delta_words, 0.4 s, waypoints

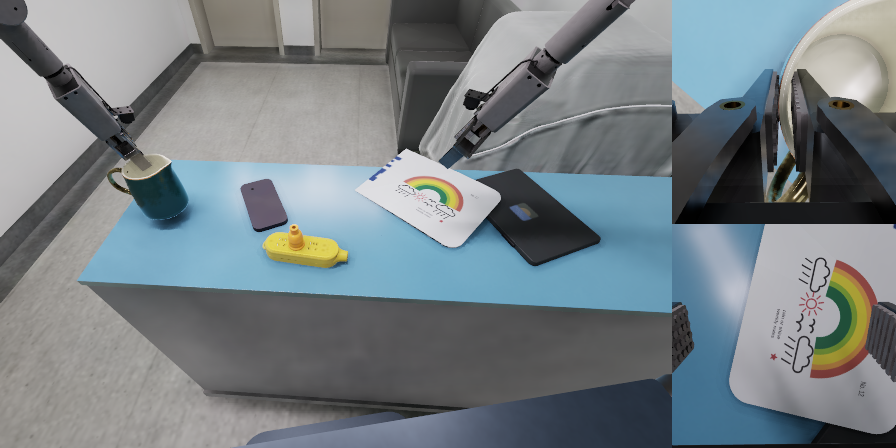R 221 369 514, -37 90 22, 53 0 85, 81. L -423 423 561, 14 97 19, 62 7 -78, 6. Base. Head -8 48. Camera 556, 0 75 67, 100 1 0

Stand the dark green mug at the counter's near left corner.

L left 32 down 4 near 79 cw 15 close 6 B500500501 E500499
